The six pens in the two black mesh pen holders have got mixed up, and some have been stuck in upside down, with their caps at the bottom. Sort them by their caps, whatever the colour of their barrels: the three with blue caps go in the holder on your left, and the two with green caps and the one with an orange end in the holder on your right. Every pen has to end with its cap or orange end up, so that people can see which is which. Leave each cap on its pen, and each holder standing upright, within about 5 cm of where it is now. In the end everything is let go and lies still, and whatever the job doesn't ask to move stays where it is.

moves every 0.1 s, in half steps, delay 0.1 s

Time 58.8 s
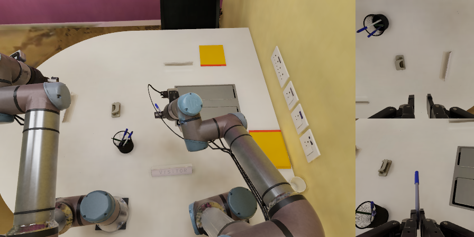C559 R476709383460581542589525537007 L375661386499588548400500499021

R437464529568440501493
R447466518562448499493
R456468510556456499493
R466474502546464496493
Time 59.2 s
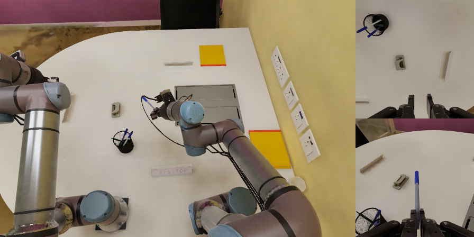C559 R469704387447566553576509565007 L375661386499588548400500499021

R476482501534474498493
R484490499522484497493
R490496498512490499493
R494500498506496500493
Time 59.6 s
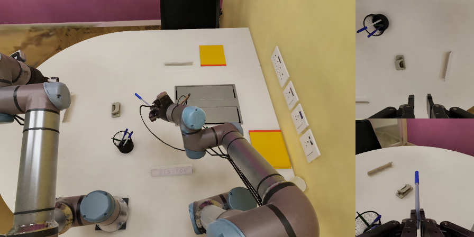C559 R466702387443561556570500571007 L375661386499588548400500499021

R496502498
R498502498
R498502498
hold
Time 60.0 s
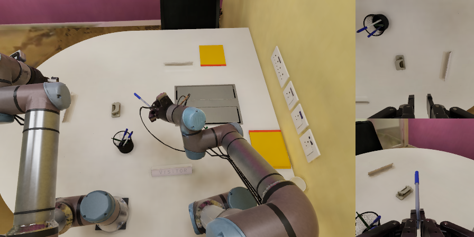C559 R466702387443560556569500572007 L375661386499588548400500499021

hold
L512508505496500496500
L539528520485498483500
L582556538467494466500
L634584554446486450500
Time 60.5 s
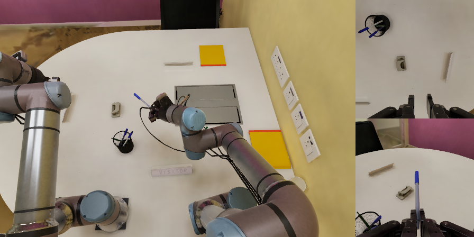C559 R466702387442560556569500572007 L378663387502589545400503498021

L683610564423478436500
L725626562399466427500
L686600547414472444500
L707598537400462447500
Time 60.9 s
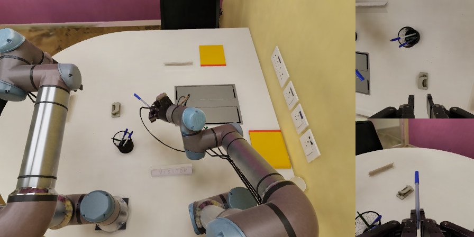C559 R466703387442560555569500572007 L400677395525596515405527484021

L719592528388456453500
L739590525372448460500
L691568517397458471500
L688560515393456481500
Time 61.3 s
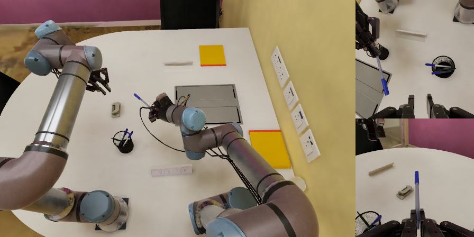C559 R466702387442560555570500572007 L428689398545586475418529451021

L674550512398460489500
L660544511404462496500
L630534510422470498500
L590522508446480502500
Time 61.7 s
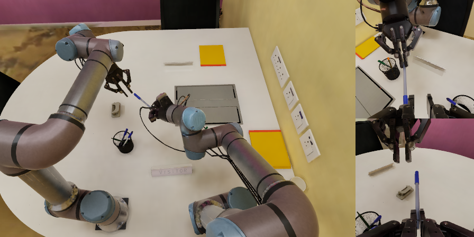C559 R466702387442560556570500572007 L445694400553571454427510433021

L554514506468488501500
L528506503482494501500
L514504503492496500500
L508500500
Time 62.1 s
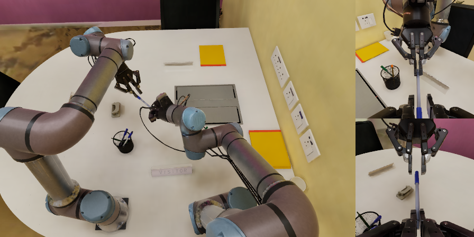C559 R466702387442560556569500572007 L452695400555565447430501428021

L504500500
hold
hold
hold
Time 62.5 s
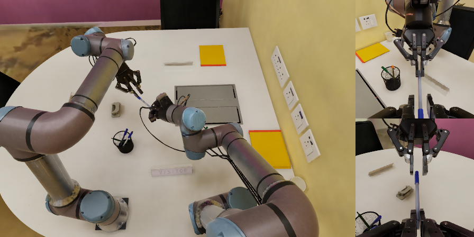C559 R466702387442560556569500572007 L452695400556564447431500428021

hold
L510512490
L531532469500502502500
L542542458
L538534462
L525524471
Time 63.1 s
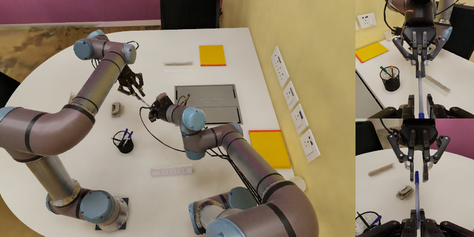C559 R466702387442560556569500572007 L456699397555564447431500428021

L515512483
L506506492
L502502496
hold
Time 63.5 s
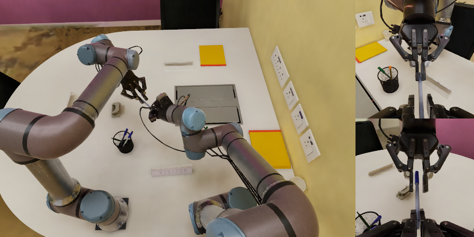C559 R466702387442560556569500572007 L457701395555565447430499428021

hold
L500498500502500500479
L500498500502500500479
L500498500502500500479
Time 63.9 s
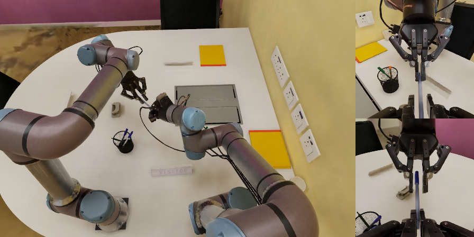C559 R466702387442560556569500572007 L457701395555565447430500428021

hold
L500500500500500500494
L500500500500500500494
L500500500500500500494
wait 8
R500500500500500500514
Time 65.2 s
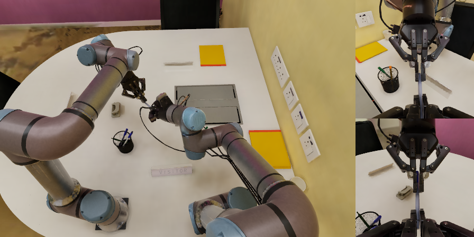C559 R466702387443560556570500572007 L458701395555565447430500428006

R500500500500500500514
R500500500500500500514
R500500500500500500514
R500500500500500500513
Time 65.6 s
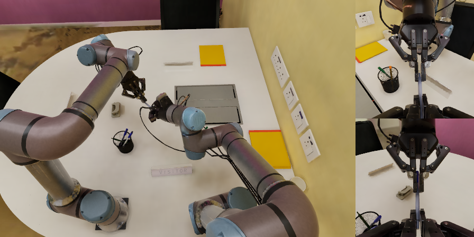C559 R466702387443560556570500572021 L458701395555565447430500428006

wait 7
R513476487
R525452475
R538430462
R546414456
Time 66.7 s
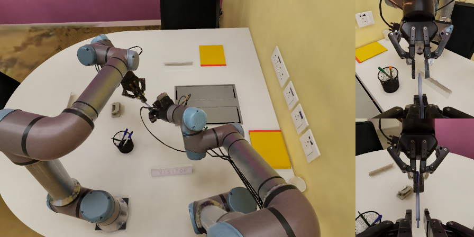C559 R468699385443560555570500572020 L458701395555565447430500428006

R538428464
R527450475
R515470485
R508484492
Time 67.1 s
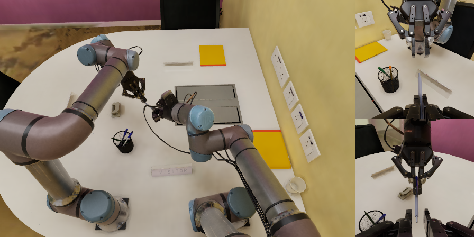C559 R472692381443560555570500572020 L458701395555565447430500428006

R504490496
R502494498
R500496500
hold
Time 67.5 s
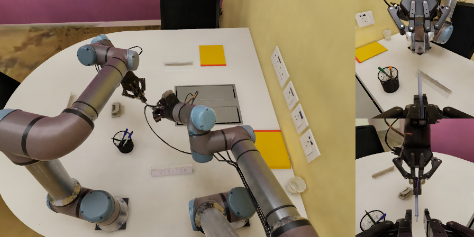C559 R473691380443560556570500572020 L458701395555565447430500428006

hold
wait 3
L500500500523528477494
L500500500546554456494
L500500500567580435494
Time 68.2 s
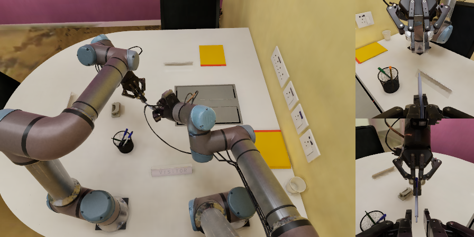C559 R472690381442560556570500572020 L458701395555565447424511435006

L500500500582598422494
L500500500588606414494
L500500500592612410494
L500500500594612408494
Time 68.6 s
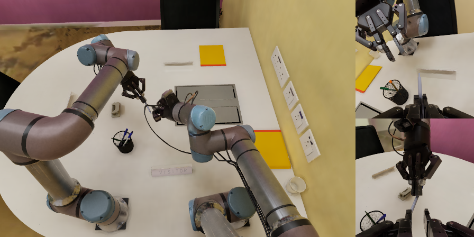C559 R472690381442560556570500572020 L458701395555565447417550475006

L500500502596614408494
L500500502573588429494
L500500502552560450494
L500500500529536471494
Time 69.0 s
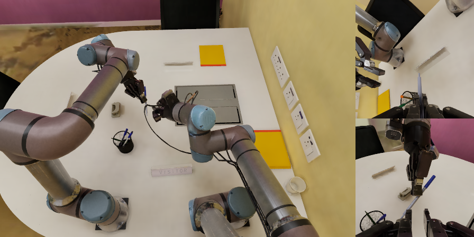C559 R472690381442560556570500572020 L458701395555565447441575531006

L500500500515518487494
L498500500506508494494
L494502494508508496494
L485506479520514495494
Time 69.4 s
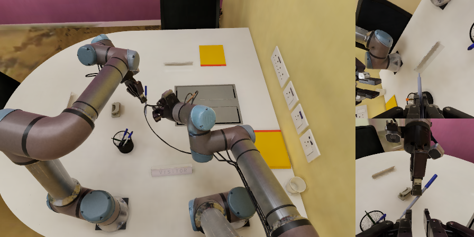C559 R472690381443560556570500572020 L457701395555565447447576538006

L468512455538526492494
L449520428559540489494
L430532405579554488494
L413546388595566488494
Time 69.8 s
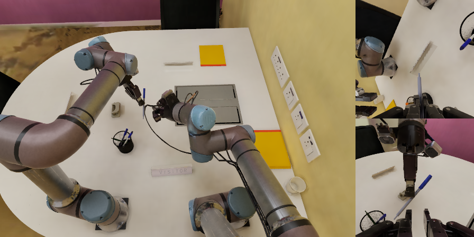C559 R472690381443560556570500572020 L453702389551572453456569557006

L403560381605574489494
L397572383608578493494
L399578393606576499494
L404580408598570502494
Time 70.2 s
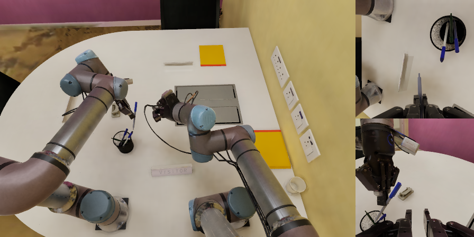C559 R472690381443560556570500572020 L442709375543586473483537591006

L417572426584558506494
L438558447562544505494
L459540466540528504494
L477524481522514503494
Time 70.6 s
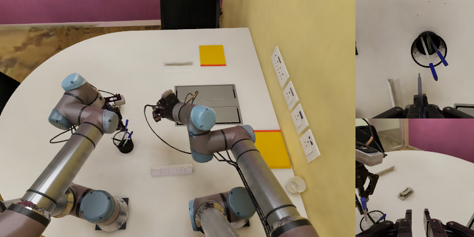C559 R472690381442560556570500572020 L432718366537593494507503600006

L488512489512506503494
L494506496
L498502498
hold
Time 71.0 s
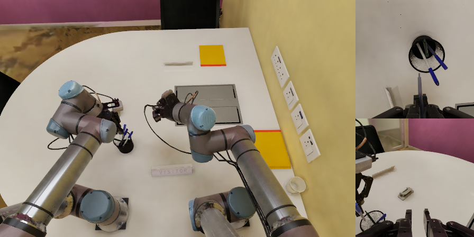C559 R472690381442560556570500572020 L431719365536593497509500600006

hold
hold
hold
hold
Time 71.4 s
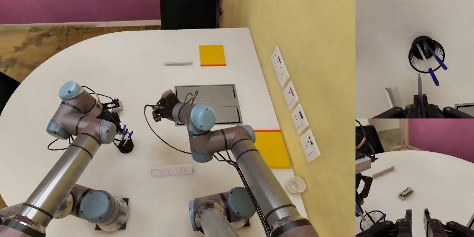C559 R472690381442560556570500572020 L431719365536593497509499600006

hold
L496514506498496500494
L487552517498488502494
L475602527500476504494
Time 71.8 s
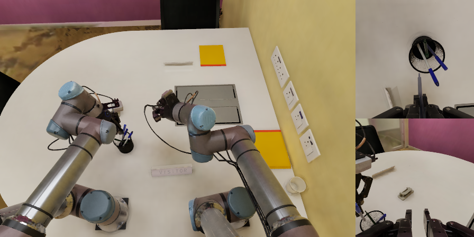C559 R472690381442560556570500572020 L431721366536593498506500600006

L460648532500464506494
L449674528500456508494
L445674518500454508494
L452644506500462506494
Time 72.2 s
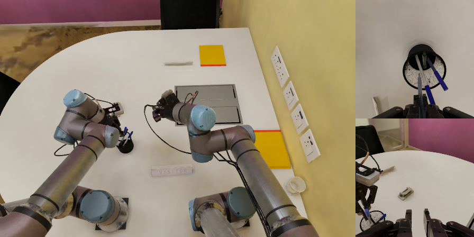C559 R472690381442560556570500572020 L425740370533594503490500600006

L464598500500474504494
L478560497500484502494
L488530497500492500494
L494516498
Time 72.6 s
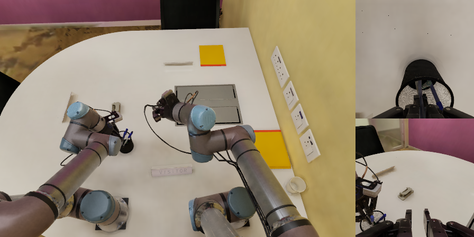C559 R472690381442560556570500572020 L422749369532595506482500598006

L496508500
L498504500
hold
hold
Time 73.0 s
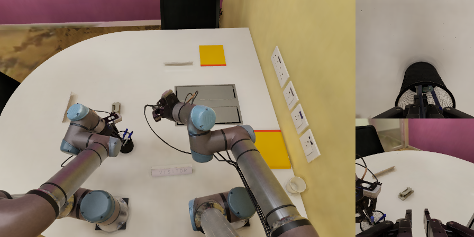C559 R472690381442560556570500572020 L422750369532595506481500598006

L500500500500500500515
L500498500500500500515
L500498500500500500515
L500498500500500500515
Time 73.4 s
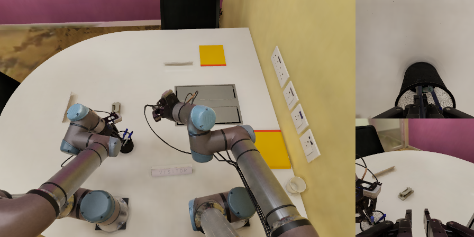C559 R472690381442560556570500572020 L422750369532594506481500598016

L500498500500500500505
hold
hold
hold
